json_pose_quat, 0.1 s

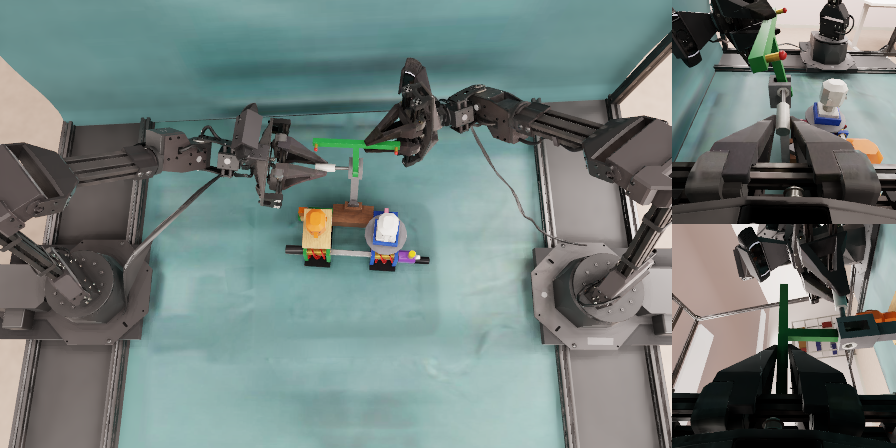R 211 -48 250, -41 91 12, -27 0 -96, 9. L 194 36 184, -6 -98 -17, -100 5 4, 12. Camera -159 -6 1039, 28 2 -96, 1 -100 -1
{"right": {"position": [0.211, -0.048, 0.250], "rotation": [0.706, -0.661, -0.057, 0.247], "gripper": 0.009}, "left": {"position": [0.194, 0.036, 0.184], "rotation": [0.478, 0.535, -0.545, 0.433], "gripper": 0.012}}

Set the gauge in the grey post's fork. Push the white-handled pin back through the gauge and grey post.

{"right": {"position": [0.209, -0.046, 0.248], "rotation": [0.704, -0.662, -0.059, 0.248], "gripper": 0.000}, "left": {"position": [0.192, 0.039, 0.176], "rotation": [0.477, 0.535, -0.551, 0.427], "gripper": 0.000}}
